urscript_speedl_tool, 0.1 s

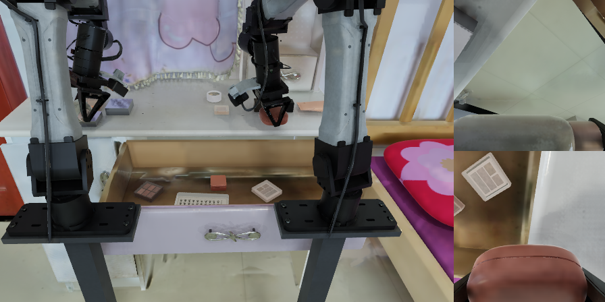R 123 364 729, 18 98 3, -18 1 98, 69. L -338 340 682, -25 92 -29, 70 -4 -72, 86. Camera 413, 1 55 84, 100 -3 0

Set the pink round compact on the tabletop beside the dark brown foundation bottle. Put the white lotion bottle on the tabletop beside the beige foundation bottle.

speedl(in_tool([0.020, 0.063, -0.026, 0.01, 0.01, -0.07]), a=5) # right
rq_move(121) # right
speedl(in_tool([-0.061, -0.126, 0.019, 0.08, 0.02, 0.24]), a=5) # left
rq_move(60) # left
